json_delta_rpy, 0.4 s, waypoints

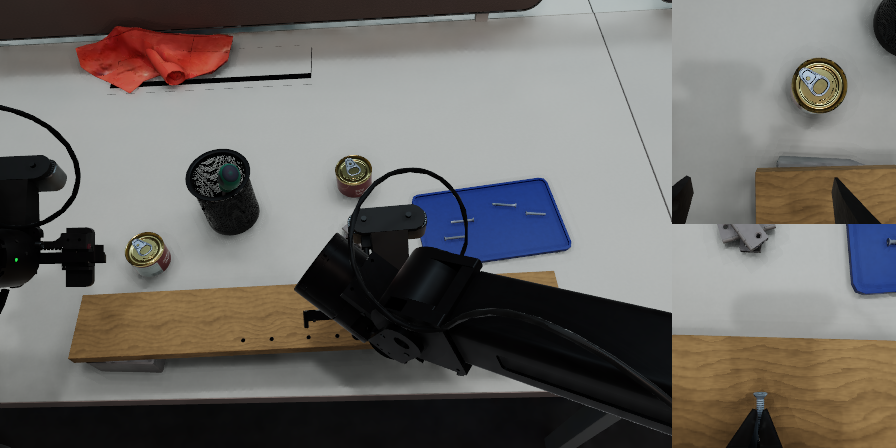R 261 -16 88, 49 6 -87, 9 -100 -2, 3. L 292 352 143, 48 0 -88, 1 -100 1, 66. Camera -3 -10 691, 53 7 -85, 3 -100 -7

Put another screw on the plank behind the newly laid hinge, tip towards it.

{"right": {"position": {"x": 3.3, "y": -5.8, "z": -16.4}, "rotation": {"roll": -1.5, "pitch": -0.8, "yaw": -1.6}, "grip": 0.00}, "left": {"position": {"x": 0.0, "y": 0.0, "z": -0.1}, "grip": 0.76}}
